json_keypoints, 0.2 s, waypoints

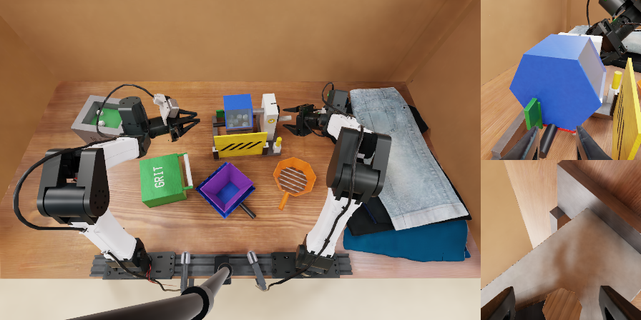R 488 -221 103, 51 71 -49, -65 -6 -76, 55. L 427 97 185, 39 -91 -14, -92 -40 1, 25. Camera -48 -50 805, 46 0 -89, 0 -100 0
{"right": {"points": [427.3, -305.9, 162.3, 512.4, -218.9, 131.1, 463.9, -223.6, 74.6]}, "left": {"points": [380.2, 206.3, 201.4, 406.4, 88.2, 185.0, 448.0, 106.2, 184.3]}}

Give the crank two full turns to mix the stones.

{"right": {"points": [426.9, -305.8, 162.5, 510.9, -219.1, 129.8, 465.2, -223.5, 76.6]}, "left": {"points": [380.2, 206.3, 201.4, 406.1, 88.0, 184.9, 448.3, 106.3, 184.2]}}
